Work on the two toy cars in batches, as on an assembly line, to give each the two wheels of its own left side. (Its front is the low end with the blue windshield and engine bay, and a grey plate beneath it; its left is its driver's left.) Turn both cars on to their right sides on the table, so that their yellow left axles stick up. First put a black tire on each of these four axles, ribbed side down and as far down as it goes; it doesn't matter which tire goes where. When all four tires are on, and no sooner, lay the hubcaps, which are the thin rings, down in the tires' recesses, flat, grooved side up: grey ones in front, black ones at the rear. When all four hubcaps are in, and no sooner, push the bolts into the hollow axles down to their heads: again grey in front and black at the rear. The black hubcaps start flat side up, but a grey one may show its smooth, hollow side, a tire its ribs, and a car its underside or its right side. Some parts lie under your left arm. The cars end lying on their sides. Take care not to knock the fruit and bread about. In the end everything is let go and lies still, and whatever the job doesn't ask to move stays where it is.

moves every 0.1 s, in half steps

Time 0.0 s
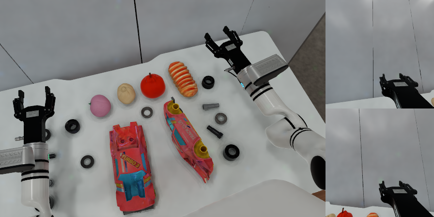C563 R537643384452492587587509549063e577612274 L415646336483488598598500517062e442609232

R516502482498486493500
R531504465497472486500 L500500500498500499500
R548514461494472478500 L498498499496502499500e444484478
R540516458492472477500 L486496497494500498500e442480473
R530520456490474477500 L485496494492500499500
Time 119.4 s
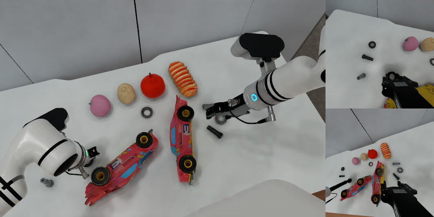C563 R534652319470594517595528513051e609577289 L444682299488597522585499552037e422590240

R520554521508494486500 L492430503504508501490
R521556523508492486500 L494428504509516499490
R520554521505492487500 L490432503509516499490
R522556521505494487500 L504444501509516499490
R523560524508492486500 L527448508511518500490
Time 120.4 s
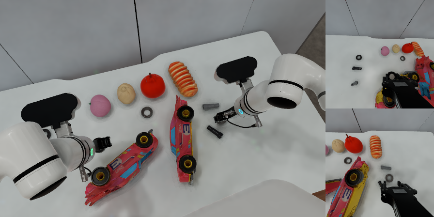C563 R547679330492597525596500529051e601588289 L459659303499591540597491524037e417583240

R500510500 L571492517511518500490
L573492516511518500490
L573494518513518499490
L573496516513520499490
L571496515513518501490
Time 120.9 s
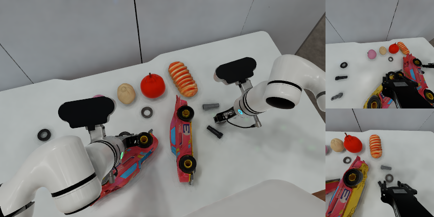C563 R547680330492597525596500529051e600589289 L477658307506587549599489507037e424587245

L571496515513518501490
L575496517513518501490
L569496516513516501490
L571496515513518501490
L571498515514516501490
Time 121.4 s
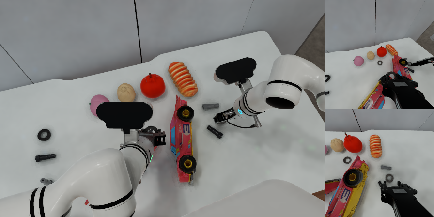C563 R547680330492597525596500529051e600589289 L494658311512581558599491491037e432592249

L568498514513514501490
L546498509506510500490
L535496509506508500490
L533498509508508501490
L535498505508508501490
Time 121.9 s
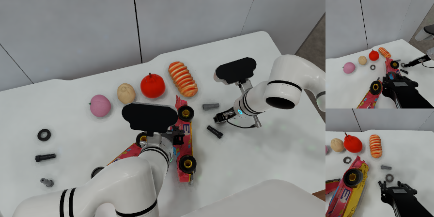C563 R547680330492597525596500529051e600589289 L504658313517577562598493482037e439594251

L528498507506506500490
L524498505504506501490e512494513
L519498505504504501490e511490515
L517496505504504500490
L517498505504504500490
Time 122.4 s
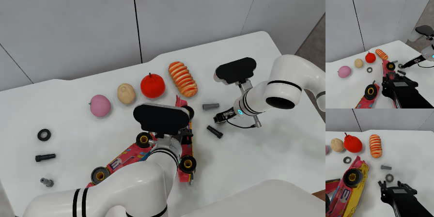C563 R547680330492597525596500529051e600589289 L509658314519574564597494478037e442594253

L516498504504504501490
L514498503
L507498503
L504500501
hold
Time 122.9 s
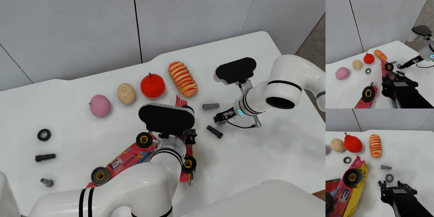C563 R547680330492597525596500529051e600589289 L511658314519574565597495477037e443594254

hold
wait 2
R499506502 L502500507
R500510506 L502500512
R499512508 L506498513
R499512508 L508500512
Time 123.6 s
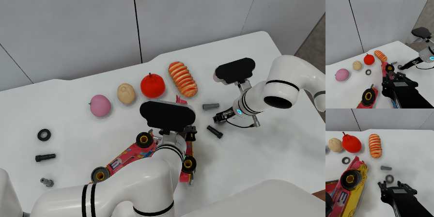C563 R546682331492597524596501528051e599590289 L512658316519574565597496477037e444594254

R496512509 L508500512
R496512509 L506500511e501486513
R496510509 L506500511e499484513
R496510509 L502498516
R496508509 L501500513
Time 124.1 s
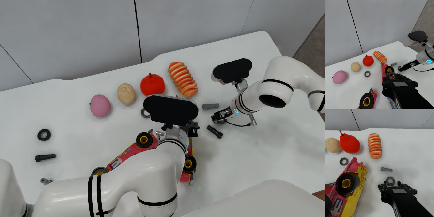C563 R546685334492597524596501528051e597591289 L513658319519574565597495476037e445592257

R498508506 L501500513
R497508503 L504500512499502497490
R499508502 L507498514
R499508504 L502500516
R500508504 L502500516
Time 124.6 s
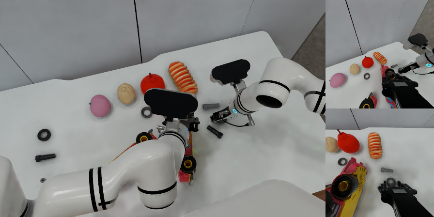C563 R546687334492597524596501528051e596592289 L514658323520574564597495476037e446590258

R499508504 L505500515e507482514
R499508504 L507500514e507482516
R499508504 L505496515
R499504502 L503500514
L503502514
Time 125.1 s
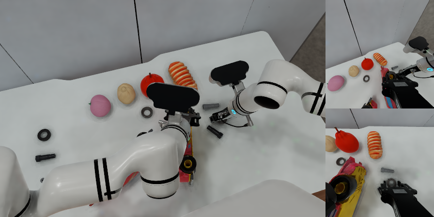C563 R545689335492597524596501528051e595593289 L515659326520574564597495476037e448588260

L506504513
L508502512
L506502507
L506504502
L503510499e502492505
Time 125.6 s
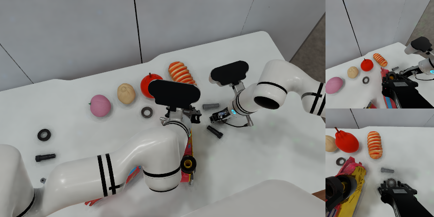C563 R545689335492597525596500529051e595593289 L516660328520574564597494476037e449588261

L501508496e502492507
L498500499
L497502497495500502490
L498504495488500502490
L497502501481500503490
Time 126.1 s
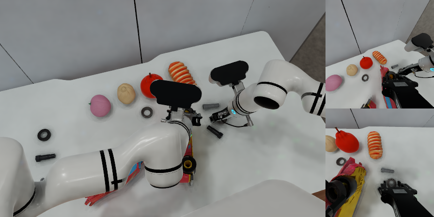C563 R545689335492597525596500529051e595593289 L516662326520578559597494476037e450585263

L499502504476500508490
L500500506476500506490
L502500505481500505490
L500502504486500503490
L502504501490500503490e518480509
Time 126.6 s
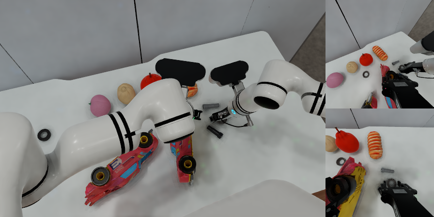C563 R545689335492597525596500529051e595593289 L516663328516588545597495476037e456577267

L502506501483500504490e532476512
L500500500500500500490
L500500500500500500490
L500502500495504502490
hold
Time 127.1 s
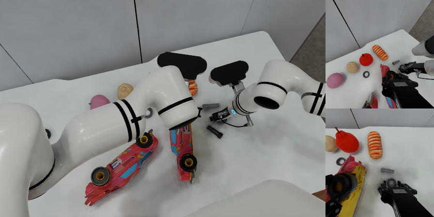C563 R545689335492597525596500529051e595593289 L516663329515590541597496475037e459574269

L501502496
hold
hold
R500500500500500500460 L500500494496500499490
R500500500500500500460 L499500491494498498490
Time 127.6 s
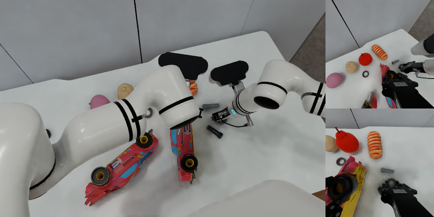C563 R545689335492597525596500529037e595593289 L516663328515590540597495475037e460574269

R500500500500500500463 L498502495488498502490
R500500500500500500464 L497502501483500504490
R500500500500500500464 L501504498485500505490
R500500500500500500464 L503504497488500504490
L503506497492500503490
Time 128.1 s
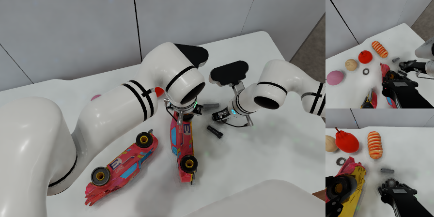C563 R545689335492597525596500529037e595593289 L516663328513595530597494476037e466572270

L501506496495500502490
L500500500500500500490
hold
hold
hold
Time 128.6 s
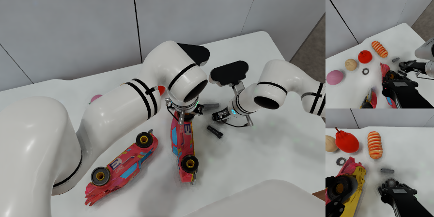C563 R545689335492597525596500529037e595593289 L516663328513595529597494476037e468572270

hold
L499500502499502502514
L499500502499502502513
L500502500500500500511
hold
hold
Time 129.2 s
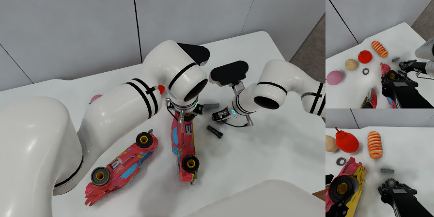C563 R545689335492597525596500529037e595592289 L516663328512595529597495475048e468572270

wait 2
R500470500496500499490
R500440500493500497490
R500426506494500498490
R501428503493500497490 L471488497500496500500
R502428501491500496490 L444478495500494500500
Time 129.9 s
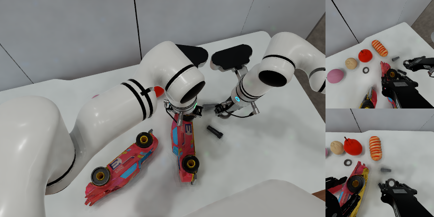C563 R545674334495598518596500529037e595584293 L514662326513595528597494476048e464572270

R499428504491500496490 L426472503501492503500
R493432491491500496490 L422482502502492501500
R487436480491502496490 L423490500500492500500
R483442472491500496490 L418496500500490500500
R474456462491498496490 L423496500501492498500
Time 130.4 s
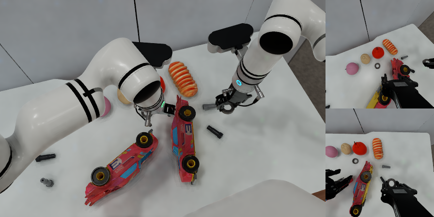C563 R543659329499600509596499528037e591576298 L496659325511595529598494483048e447570268

R469468449489500496490 L421498499499492497500
R464474443489498496490 L423498500499492497500
R461482440491498496490e463508507 L428498497499492497500
R460488437489498496490e460512504 L426498497500490500500
R462494438488498497490 L425498499500490500500
